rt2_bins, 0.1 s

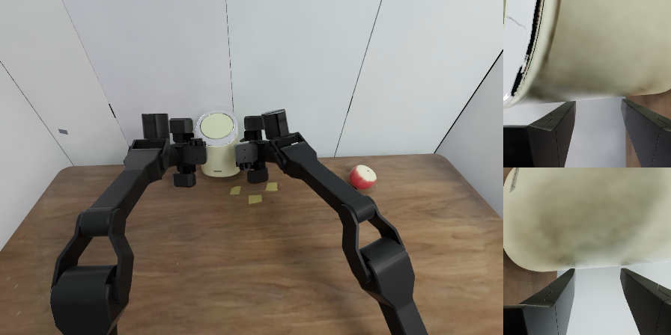R 636 28 99, 72 51 -47, 54 1 84, 37. L 636 174 100, 78 -33 -53, -55 4 -83, 38. Camera 58 43 574, 72 -5 -69, -7 -100 -1

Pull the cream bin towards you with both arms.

0 128 128 128 128 128 127 142 128 128 128 128 128 128 141
